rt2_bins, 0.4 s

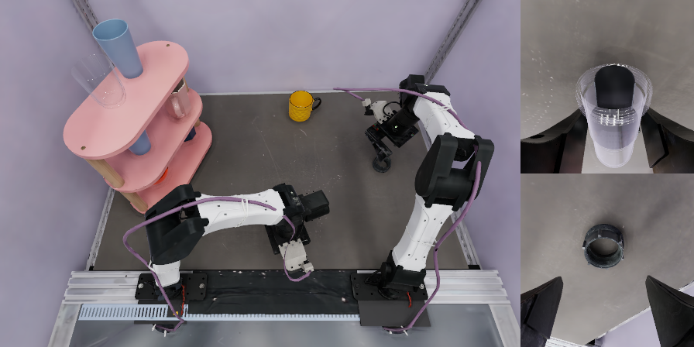R 404 -368 91, 14 12 -98, 62 -79 -1, 88. L 159 -15 49, -3 -4 -100, -30 95 -3, 51. Camera -107 21 854, 49 3 -87, 0 -100 -4

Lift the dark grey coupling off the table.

0 131 128 126 119 137 137 0 128 128 120 128 128 127 224
